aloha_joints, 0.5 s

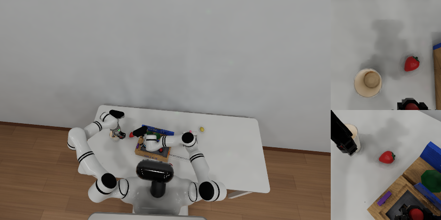R joints 95 111 29 65 68 -60 -118, 352 120 142, 31 21 -93, 54 -84 -1, 32. L joints -63 -59 156 76 81 59 -201, 391 298 162, 10 -2 -99, -20 -98 0, 32. Camera -112 -28 1396, 51 1 -86, 4 -100 1
[-1.102, -1.029, 2.720, 1.322, 1.415, 1.024, -3.506, 0.51, 1.664, 1.939, 0.507, 1.137, 1.178, -1.051, -2.068, 0.51]

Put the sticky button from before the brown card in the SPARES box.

[-1.220, -1.092, 2.766, 1.500, 1.529, 1.018, -3.804, 0.35, 1.623, 1.675, 0.512, 1.396, 1.272, -1.081, -2.010, 0.34]
